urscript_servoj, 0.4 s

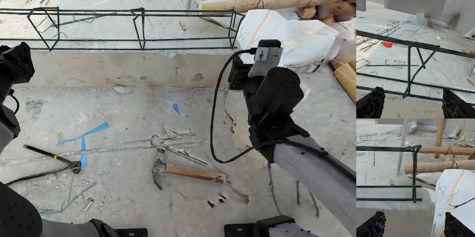R joints 9 78 42 32 10 1, 438 -170 280, 100 -2 -7, -2 -100 1, 56. L joints 39 98 62 35 40 -10, 455 429 298, 100 -4 -1, -4 -98 19, 55. Camera 68 35 641, 46 -4 -89, -4 -100 2
servoj([0.1644, 1.3570, 0.7368, 0.5577, 0.1718, 0.0128]) # right
rq_move(103) # right
servoj([0.6746, 1.7128, 1.0892, 0.6161, 0.7052, -0.1819]) # left
rq_move(105) # left

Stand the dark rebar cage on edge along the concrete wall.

servoj([0.1629, 1.3596, 0.7377, 0.5590, 0.1642, 0.0154]) # right
servoj([0.6743, 1.7143, 1.0890, 0.5782, 0.7049, -0.1841]) # left
rq_move(103) # left
